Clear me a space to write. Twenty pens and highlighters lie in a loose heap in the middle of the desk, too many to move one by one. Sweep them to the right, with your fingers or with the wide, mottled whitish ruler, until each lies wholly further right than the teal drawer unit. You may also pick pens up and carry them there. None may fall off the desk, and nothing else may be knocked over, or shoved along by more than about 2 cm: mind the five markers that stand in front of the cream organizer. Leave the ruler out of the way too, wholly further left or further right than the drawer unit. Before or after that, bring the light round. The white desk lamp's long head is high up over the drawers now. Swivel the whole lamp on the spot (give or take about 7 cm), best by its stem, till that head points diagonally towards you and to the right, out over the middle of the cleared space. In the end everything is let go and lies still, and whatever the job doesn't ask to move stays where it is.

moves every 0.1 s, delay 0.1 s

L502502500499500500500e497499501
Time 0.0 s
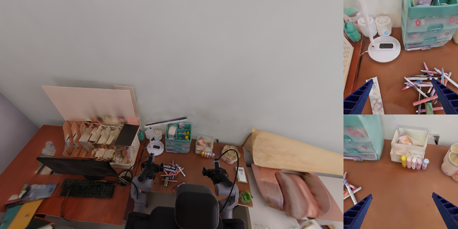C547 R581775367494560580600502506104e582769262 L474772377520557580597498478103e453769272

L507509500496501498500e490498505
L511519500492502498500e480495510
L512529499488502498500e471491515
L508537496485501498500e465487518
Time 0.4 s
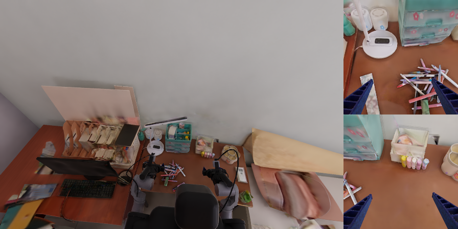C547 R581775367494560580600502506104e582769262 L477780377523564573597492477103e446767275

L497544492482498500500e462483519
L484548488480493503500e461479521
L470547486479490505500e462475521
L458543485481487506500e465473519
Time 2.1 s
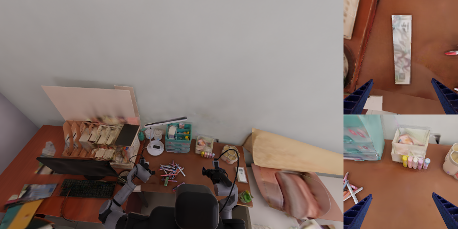C547 R579776367492561579600506506104e582768263 L450811366494593537599500515103e419748289

R472506506496499510500e500499510
R466508506495499511500e499499512
R461508505494499512500e499498514
R456510503492499513500e499497516
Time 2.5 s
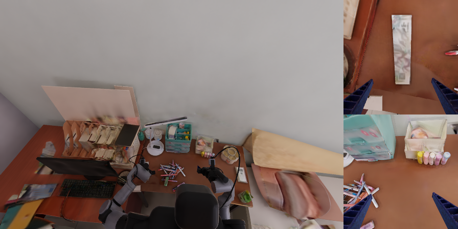C547 R565778370481564575597523505104e582768268 L450811366494593537599500515103e419748289

R453510502490499513500e499496519
R451511500489499513500e499495521
R450512497487500513500e498495521
R451514494485501511500e498494522
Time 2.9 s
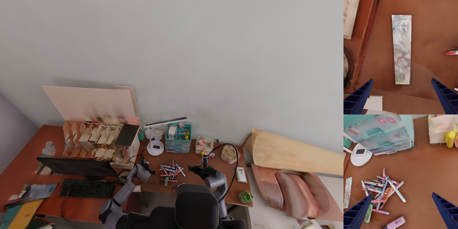C547 R545783370467570564590543499104e581766275 L450811366494593537599500515103e419748289

R451513491484501510500e498493523
R454514487484502509500e497492522
R458516485483503506500e497491521
R462518483482504504500e496490523
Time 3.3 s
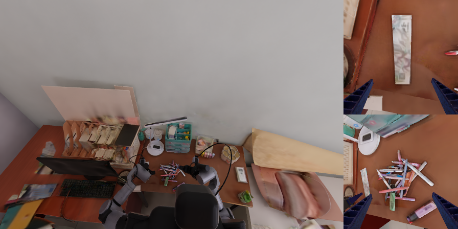C547 R526789365459578547583554483104e580763284 L450811366494593537599500515103e419748289

R467517481481505502500e496489523
R473519480481507500500e496488522
R478518481482508498500e496488521
R484519480483509496500e496488520
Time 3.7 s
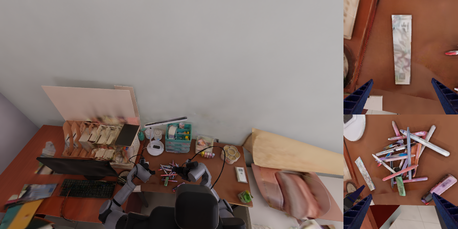C547 R514796357461588529578548459104e578758293 L450811366494593537599500515103e419748289

R490519482484510494500e496487519
R496519483485511493500e496487518
R501517486487512491500e496487517
R504516488489512490500e496487516
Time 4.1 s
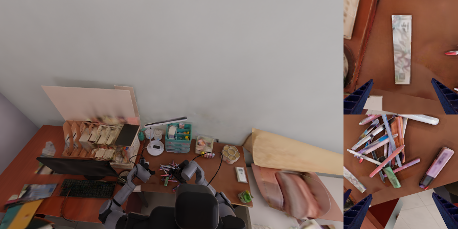C547 R511803350473595514572529437104e577753300 L450811366494593537599500515103e419748289

R507514490490512490500e496488514
R510513491491512490500e497488512
R511511494493512491500e498489511
R512509496495511491500e498490510
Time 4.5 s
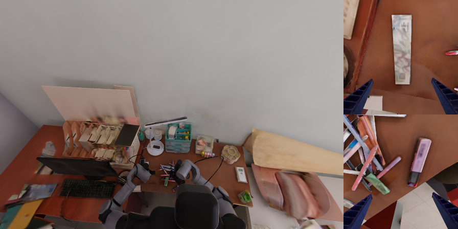C547 R513808346487599504562511422104e575749306 L450811366494593537599500515103e419748289

R513508497496510492500e498491508
R511506498497509493500e498492507
R510505499498507494500e498494506
R507503500498505495500e498495504
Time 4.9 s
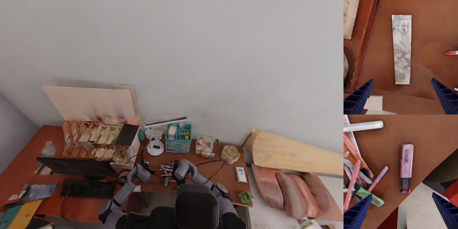C547 R517811345497600501551502414104e574746309 L450811366494593537599500515103e419748289

R505502500499503497500e499497503
Re500499501
hold
hold
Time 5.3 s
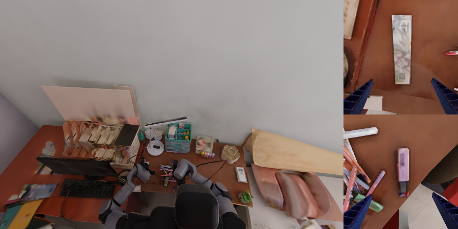C547 R519811345500600500549500413104e574745309 L450811366494593537599500515103e419748289

hold
hold
R504510501500500500460 L500515502500500500460
R508520502500500500460 L500529504500500500460
R511524501499500499460 L499532501499500499471
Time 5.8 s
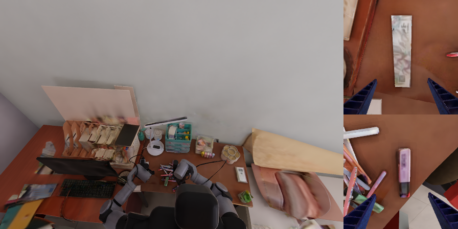C547 R520815345499600500549501413071e575745309 L450816368494593537599500514071e420749289

R509523501499500499473e509495504 L498528499499500500490
R506519501500500500485e508493506 L498523499
R506516502501499499495 L500520498
R501514499 L499511498
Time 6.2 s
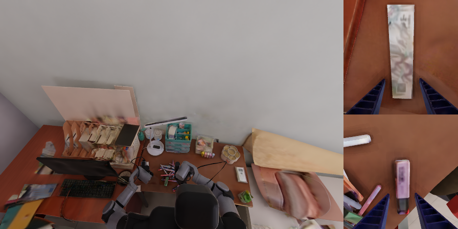C547 R522822346499600500550501413044e577745309 L450825368494593537599500514061e422752288

R501514499 L499504498
R500509499499500500460 L499503498500500500460
R500504499499501499460 L499503498500500500460
R499501499500500500470 L499503497499500500460
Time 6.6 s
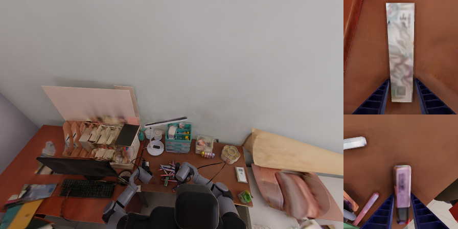C547 R522826346500600500550500413021e577745309 L450826368495592538599500514038e423752288

R500501498500500500479e502497502 L499503496499500500463
R500501498500500500479e502497502 L499503497499500500463
R501501499500500499479 L499503497499500500463
R501499499 L499501497
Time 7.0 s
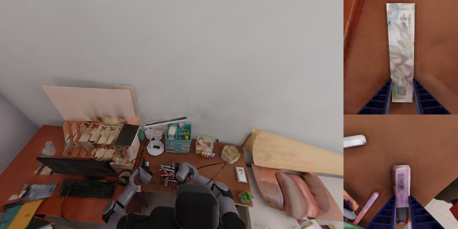C547 R522826346500600500550500413021e577745309 L450826368495592538599500514038e423752288

R501497499 L499499497
R500498500 L499499497
hold
hold
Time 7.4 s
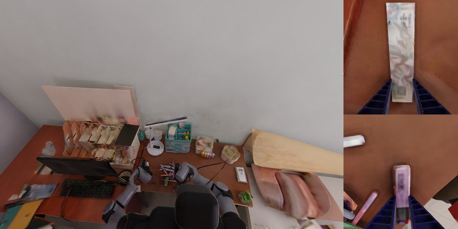C547 R523826345501600500550499413022e577745309 L450826368495593537599500514038e423752288

R499498501
R499498501
hold
hold
hold
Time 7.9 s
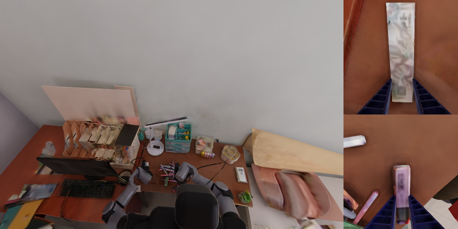C547 R522825345500600500549500413022e578744310 L450826367495593537599500514038e422752286

R507484502 L504499487500503500490
R514468504 L508499473500506500490
R531471510501493501490 L512500460500508500490
R545483512500486501490 L514500455501509500490
R556495512500486500490e541485499 L514500453500510500490
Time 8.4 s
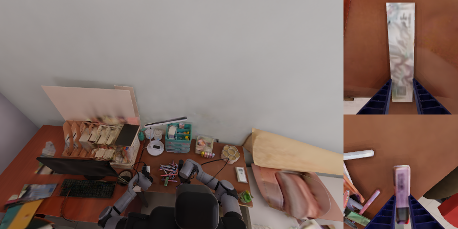C547 R535815348500600500559500419022e588740311 L453825353498593537600501504038e418751277

R554500512500487500490e538486497 L514500455500510499490
R557502512500487499490 L512500462500507499490
R556502512500487500490 L509502467500505500490
R557502512500487500490 L506502476
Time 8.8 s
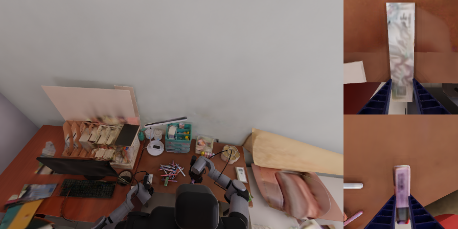C547 R558815353500600500575500434021e602735309 L457826337502593537600500494038e414749266

R556502512500487500490 L505503480
R556502512500488500490 L503503489500500498529
R557502512500488500490 L502503495499500496529
R551504511500489500490 L501505498499500486525
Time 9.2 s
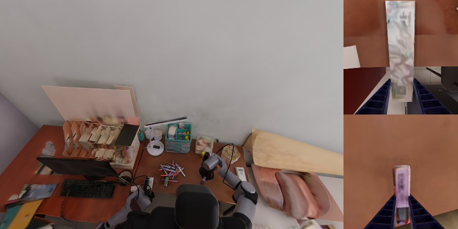C547 R580816358500600500587500451021e610731306 L459827331505593536600497493060e411746261

R546507510500490499490 L501505502499500477506
R533513506500494500490 L496507501498499473500
R523517504 L499507501498499474500
R510512501 L493505502500498484500
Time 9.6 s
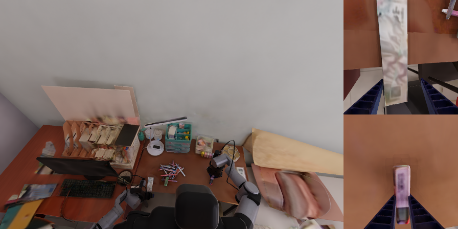C547 R595821361500600501592500460021e612730305 L462828331541585533591459493066e405738259

R505512500 L496505501499499487500
R502509500 L500503501499499488500
R505512499 L498503504499498484500
R503509500499500500515 L502501503500499482487
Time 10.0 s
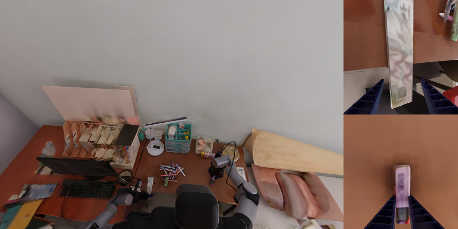C547 R597824362500600501592501460021e611731306 L462829330557575532581441493066e404737260

R501505498499500499515 L499502504500498484487
R499500499500500500523 L498501504499498492476
R499498499500500500512 L498501504500499498482
R502483499500500500520 L502497503501500500479
